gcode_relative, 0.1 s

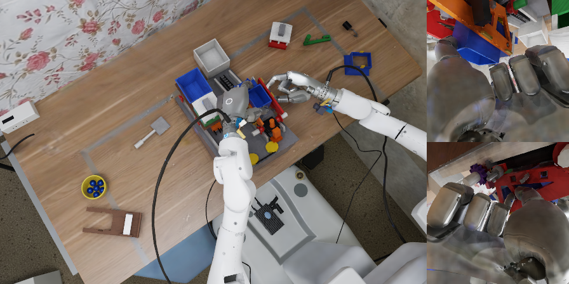R 505 -107 192, 18 95 -27, -98 19 0, 5, tips -54 -154 231, -53 -165 232, -29 -143 139, -8 -143 134, 11 -149 126. L 502 -52 234, -4 -51 -86, 100 -6 -1, 62, tips -72 133 222, -73 209 223, -33 153 124, -12 156 120, 8 161 112. Camera 275 271 1205, 20 -14 -97, -58 -81 0

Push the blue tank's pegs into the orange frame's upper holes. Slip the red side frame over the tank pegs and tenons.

T1 G91 G1 X0.0 Y0.5 Z0.0 A0.0 B0.0 C0.0 S0.0
T2 G91 G1 X0.0 Y0.0 Z0.0 A0.0 B0.0 C0.0 S19.6
